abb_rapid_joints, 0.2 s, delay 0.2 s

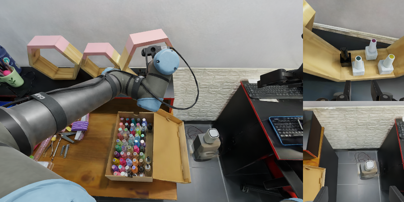R joints -73 -55 -110 -78 84 15, 379 -362 463, 49 1 -87, 0 -100 -1, 88. L joints -113 -105 -103 -30 115 -32, 613 23 281, 63 19 -75, 28 -96 -1, 32. Camera 71 -2 791, 59 2 -80, 2 -100 -1
T_ROB_R: MoveAbsJ [-72.8,-55.0,-110.0,-77.8,83.6,15.1], vmax, fine, tool0;
T_ROB_R: g_MoveTo 87.6;
T_ROB_L: MoveAbsJ [-112.8,-105.0,-102.6,-29.9,115.0,-32.3], vmax, fine, tool0;
T_ROB_L: g_MoveTo 32.4;

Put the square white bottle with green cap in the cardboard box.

T_ROB_L: MoveAbsJ [-112.7,-109.0,-96.2,-35.0,118.7,-39.3], vmax, fine, tool0;
T_ROB_L: g_MoveTo 32.9;
